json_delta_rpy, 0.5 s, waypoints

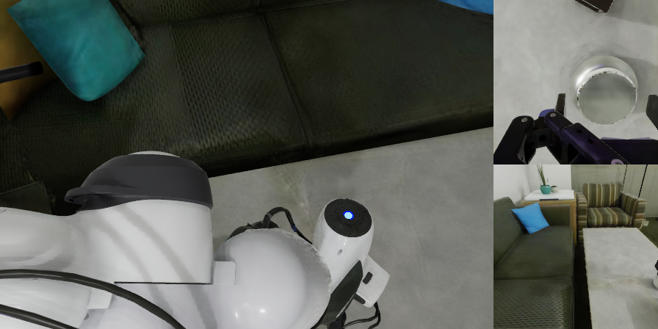R 595 -25 74, 0 0 -100, 25 97 0, 81. Camera 315 -312 1093, 21 52 -83, 92 -38 0

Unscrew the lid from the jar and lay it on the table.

{"arm": {"position": {"x": 2.9, "y": 2.6, "z": -18.0}, "rotation": {"roll": 0.1, "pitch": 0.0, "yaw": -0.1}, "grip": 0.92}}
